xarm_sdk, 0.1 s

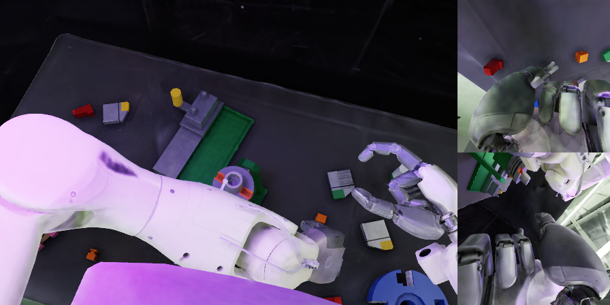R 422 -145 253, 6 96 -27, -99 9 7, 46, tips -49 -65 202, -45 -120 202, -21 -75 99, -2 -79 92, 15 -87 82. L 322 -122 34, 24 8 -97, 34 -94 0, 6, tips -39 90 191, -40 103 192, -20 75 102, 0 77 96, 19 83 84. Camera 187 3 796, 38 9 -92, 24 -97 0
right.set_servo_cartesian([421.9, -144.6, 252.9, 165.6, 74.0, -108.8])
right.set_gripper_position(414)
right.move_thumb(-48.8, -65.5, 201.5)
right.move_index(-45.4, -119.7, 201.8)
right.move_middle(-21.0, -75.3, 98.9)
right.move_ring(-2.2, -78.8, 92.5)
right.move_little(14.8, -87.0, 81.6)
left.set_servo_cartesian([322.2, -122.4, 34.4, 179.7, -14.6, 20.1])
left.set_gripper_position(51)
left.move_thumb(-39.5, 89.5, 191.2)
left.move_index(-39.7, 102.6, 192.2)
left.move_middle(-19.7, 74.7, 102.0)
left.move_ring(0.4, 76.6, 95.6)
left.move_little(18.7, 83.1, 84.4)

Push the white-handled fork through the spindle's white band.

right.set_servo_cartesian([422.8, -144.8, 256.8, 173.7, 73.1, -100.5])
right.set_gripper_position(431)
right.move_thumb(-48.7, -65.7, 201.5)
right.move_index(-45.2, -119.4, 201.7)
right.move_little(14.7, -87.1, 81.6)
left.set_servo_cartesian([324.1, -121.3, 47.2, 180.0, -13.8, 20.7])
left.set_gripper_position(0)
left.move_middle(-19.8, 74.8, 101.9)
left.move_ring(0.3, 76.7, 95.5)
